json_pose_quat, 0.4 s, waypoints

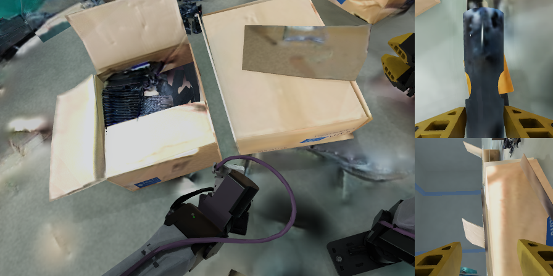R 347 -383 158, 91 40 -4, -2 -4 -100, 46. L 165 39 42, 36 -17 -92, -46 -89 -1, 31. Camera 12 -3 720, 44 6 -90, -25 -95 -19
{"right": {"position": [0.347, -0.383, 0.158], "rotation": [0.575, -0.610, 0.385, -0.387], "gripper": 0.046}, "left": {"position": [0.165, 0.039, 0.042], "rotation": [0.042, 0.951, -0.233, 0.198], "gripper": 0.031}}

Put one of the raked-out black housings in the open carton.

{"right": {"position": [0.347, -0.383, 0.159], "rotation": [0.574, -0.610, 0.384, -0.388]}, "left": {"position": [0.175, 0.039, 0.186], "rotation": [0.043, 0.953, -0.221, 0.205], "gripper": 0.000}}
